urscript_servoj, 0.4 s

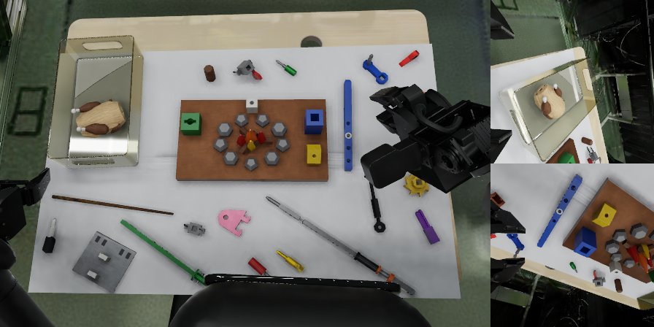R joints -19 -68 41 -133 28 22 47, 448 -185 124, 59 35 -72, 61 40 69, 31. L joints 12 11 43 -132 -30 52 -86, 359 446 115, 76 -27 -59, -36 -93 -3, 105. Camera 137 8 821, 29 6 -96, 1 -100 -6
servoj([-0.3338, -1.1880, 0.7089, -2.3250, 0.4933, 0.3846, 0.8196]) # right
rq_move(179) # right
servoj([0.2136, 0.1857, 0.7453, -2.3032, -0.5160, 0.9098, -1.4947]) # left
rq_move(0) # left

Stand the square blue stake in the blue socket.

servoj([-0.5995, -1.0397, 0.9349, -2.1730, 0.8374, -0.0412, 1.1497]) # right
rq_move(181) # right
